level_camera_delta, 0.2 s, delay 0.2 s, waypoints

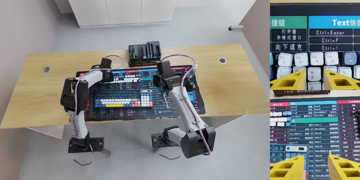R 135 731 441, -2 81 59, 100 -1 5, 30. L -208 908 558, -3 91 42, 100 0 6, 20. Camera 936, -1 89 45, 100 1 0

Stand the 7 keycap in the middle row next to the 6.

R500500500500500500501 L460440480513507498506
